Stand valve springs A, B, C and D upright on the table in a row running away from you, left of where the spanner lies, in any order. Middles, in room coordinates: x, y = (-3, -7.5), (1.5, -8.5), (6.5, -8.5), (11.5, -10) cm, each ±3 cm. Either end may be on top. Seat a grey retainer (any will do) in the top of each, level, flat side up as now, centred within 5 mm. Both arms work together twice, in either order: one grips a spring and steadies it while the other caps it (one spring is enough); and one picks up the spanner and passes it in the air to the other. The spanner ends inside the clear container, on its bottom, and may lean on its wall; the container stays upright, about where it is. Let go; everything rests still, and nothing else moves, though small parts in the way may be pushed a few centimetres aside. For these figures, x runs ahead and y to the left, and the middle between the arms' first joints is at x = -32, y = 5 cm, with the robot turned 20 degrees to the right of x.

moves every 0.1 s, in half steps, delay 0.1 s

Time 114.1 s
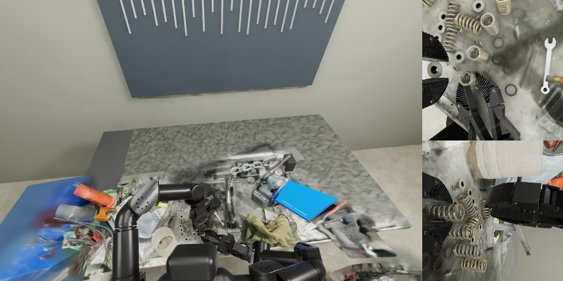C545 R478797351412521543544500590026e599737299 L474780350490599491564500423023e422676337

L531498511500484500490
L521498510502488500490
L515498511502490500490e499520506
L509498507e493526509
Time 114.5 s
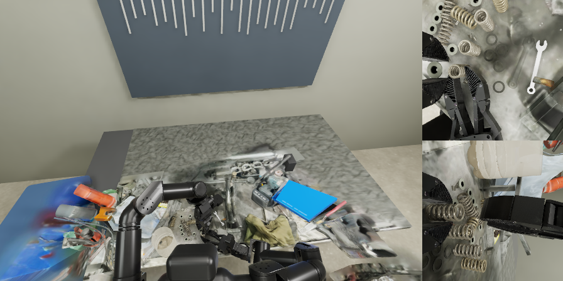C545 R478797351412521543544500590026e599737299 L479779351491599490572500430023e425677338

L508508499498492498490
L504512498498488500490
L498516500500486502490
L498516500500486500490e475530508
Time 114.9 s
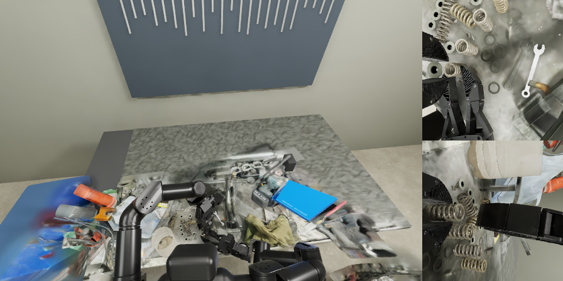C545 R478797351412521543544500590026e599737299 L481781352492599490577499436023e424681339

L498512498500488500490e471536509
L503508494498494498490
L504500496
L500498500
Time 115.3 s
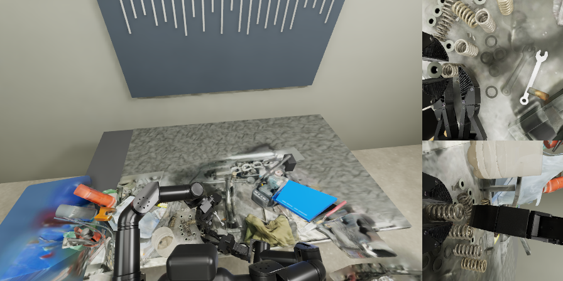C545 R478797351412521543544500590026e599737299 L481783352492599489580500441023e421685340

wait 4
L500516500
L500532498
L501532494
L500522496e489544507
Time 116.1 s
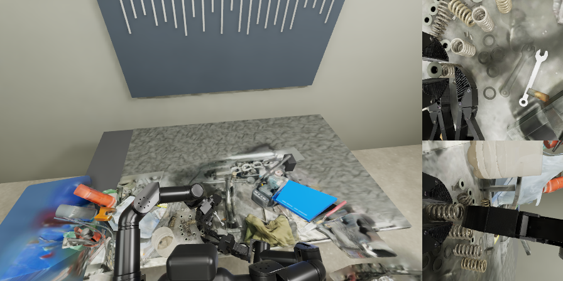C545 R478797351412521543544500590026e599737299 L480786352492599490580500440023e420687340

L502514498e485546507
L505512494
L502506498498500500514
L500502500500500500510
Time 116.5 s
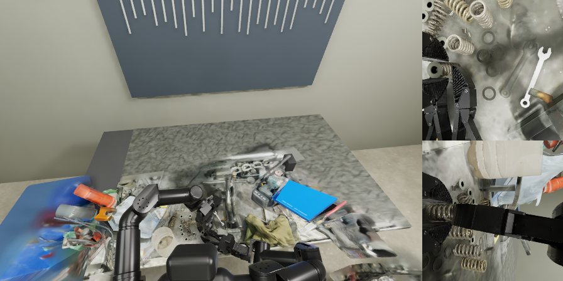C545 R478797351412521543544500590026e599737299 L480789351492599489580500440024e418693341

L502500500500500500507e492518501
Le492518501
L502492496
L498480498
